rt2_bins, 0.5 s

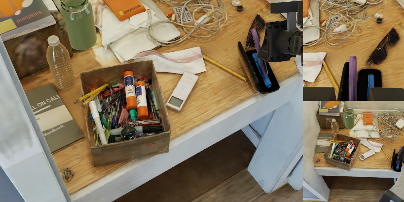R 577 -272 97, 76 1 -65, -15 -97 -19, 10. Camera 72 322 940, 50 -25 -83, -45 -89 0

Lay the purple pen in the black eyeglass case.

0 127 126 117 129 132 127 255
